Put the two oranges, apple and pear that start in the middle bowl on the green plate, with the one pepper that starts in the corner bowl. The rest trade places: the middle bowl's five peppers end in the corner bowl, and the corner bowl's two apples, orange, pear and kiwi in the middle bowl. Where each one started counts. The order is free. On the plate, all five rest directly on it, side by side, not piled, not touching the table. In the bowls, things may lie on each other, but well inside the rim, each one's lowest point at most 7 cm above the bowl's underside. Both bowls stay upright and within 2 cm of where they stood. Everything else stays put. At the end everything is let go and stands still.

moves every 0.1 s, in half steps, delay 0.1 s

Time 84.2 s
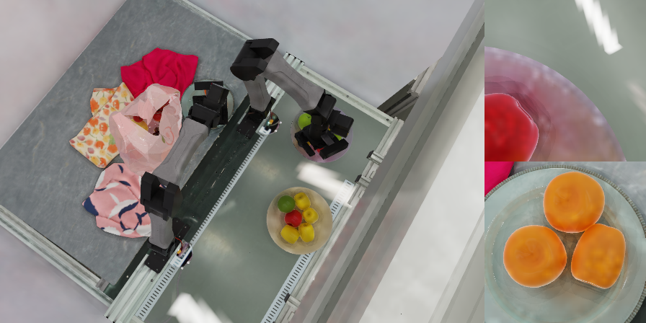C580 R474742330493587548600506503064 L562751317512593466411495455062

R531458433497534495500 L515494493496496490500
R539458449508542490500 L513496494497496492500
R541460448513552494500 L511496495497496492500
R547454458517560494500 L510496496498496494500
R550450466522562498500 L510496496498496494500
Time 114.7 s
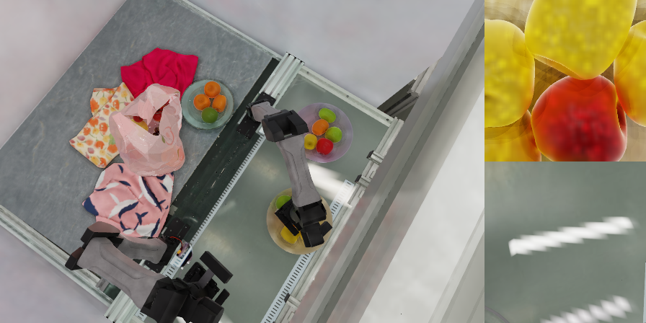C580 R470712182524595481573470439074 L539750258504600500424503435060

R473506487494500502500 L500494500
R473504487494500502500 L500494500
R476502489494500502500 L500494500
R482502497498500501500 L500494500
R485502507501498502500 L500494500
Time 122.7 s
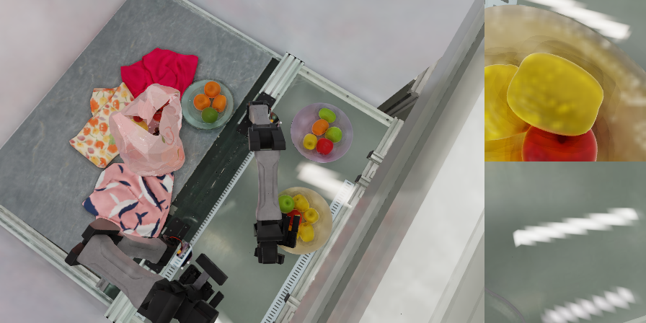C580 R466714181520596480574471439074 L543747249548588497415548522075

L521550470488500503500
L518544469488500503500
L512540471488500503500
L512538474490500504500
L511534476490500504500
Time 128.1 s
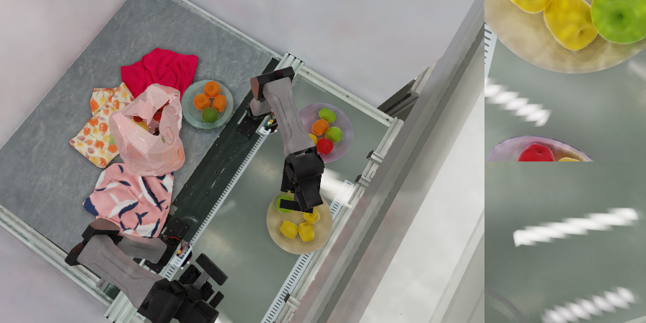C580 R466714181520596480574471439074 L552718289528596499406527519059

L482498580499504517500
L480504596500504522500
L483498575498504515500
L482498573496504517500
L479506575496506517500
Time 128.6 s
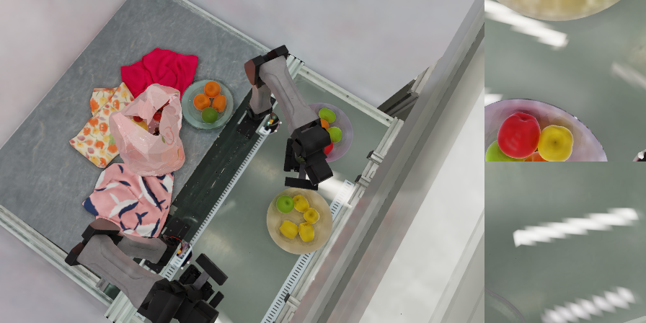C580 R466714181520596480574471439074 L552718303521598499404521517059

L477514590497504521500
L480506569498504515500
L482506566495504515500
L483512570495504515500
L485520588495500515500
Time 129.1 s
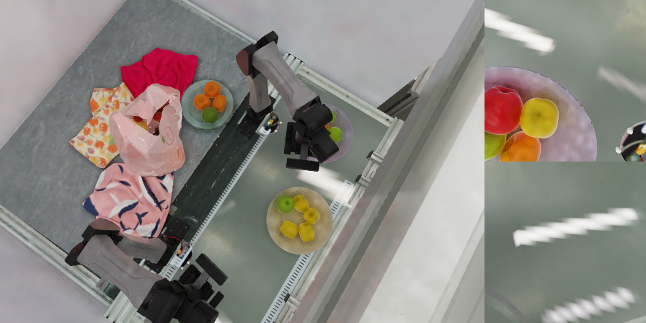C580 R466714181520596480574471439074 L552720317513599498402514516059

L486512563495502510500
L493508559496504509500
L502508563496502509500
L508512580496496509500
L510506586497496507500
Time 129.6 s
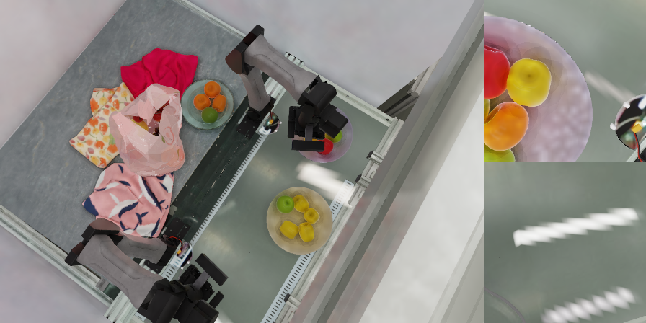C580 R466714181520596480574471439074 L554722332509600497401510508059

L509502582498498504500
L510500579499498503500
L501500580500496504500
L495500581500494504500
L489500580498492504500
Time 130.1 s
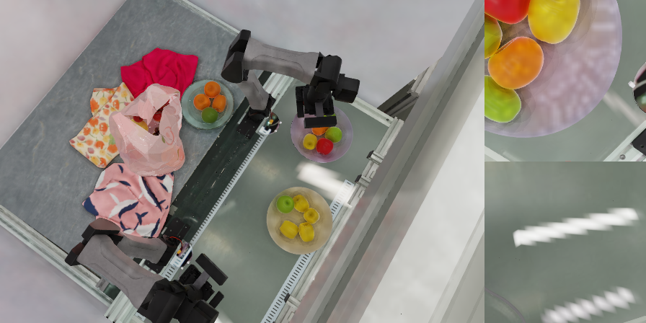C580 R466714181520596480574471439074 L559722351510600499401510495059

L479502579498488504500
L471502578498486504500
L468502573498484504500
L459502569498482504500
L451502564497480502500
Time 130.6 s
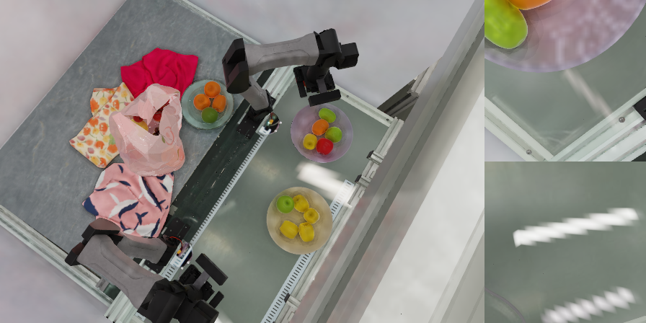C580 R466714181520596480574471439074 L556722370509600502403509477059

L451502557497480502500
L443502553497478502500
L438500549496474500500
L445500537496478500500
L441502530496476500500
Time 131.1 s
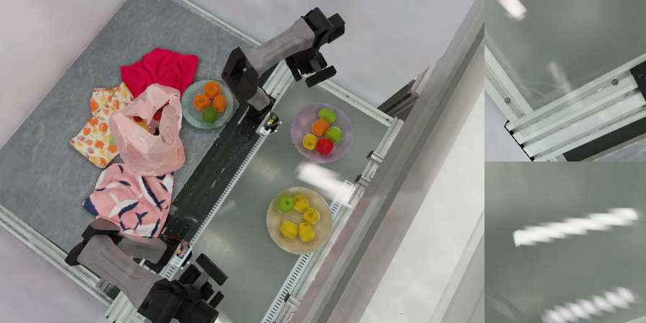C580 R466714181520596480574471439074 L546722385507600505411508455059

L436502526496472500500
L447502517496478500500
L440502514496472500500
L433502514494468499500
L419502514496460498500
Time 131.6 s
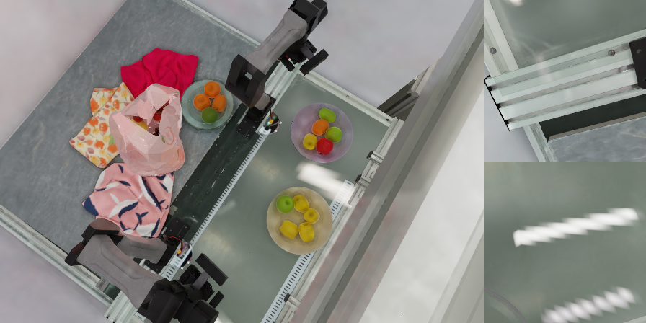C580 R466714181520596480574471439074 L535722393505600506423508437059

L415502509496456498500
L427502497496458498500
L437502490496460498500
L457502485496472498500
L465500486494476499500
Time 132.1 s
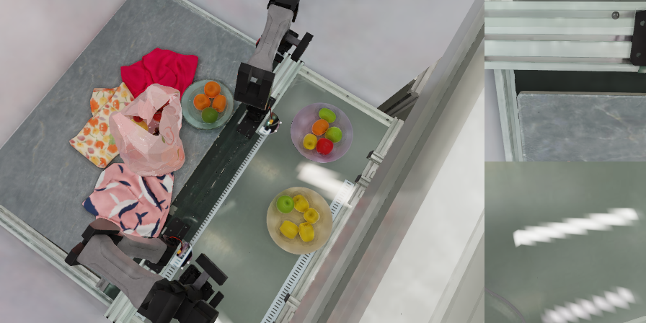C580 R466714181520596480574471439074 L519722398503600508446508416059

L469500489496480500500
L469498489496480500500
L475498490495482503500
L479498492495486503500
L480498494495486503500
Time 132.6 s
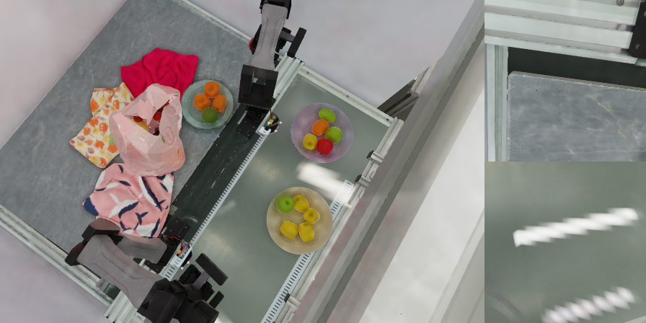C580 R466714181520596480574471439074 L513723398502600507456507411059

L478494495498486504500
L481492496498486504500
L487492499503490501500
L491490501506494498500
L496490500506496498500
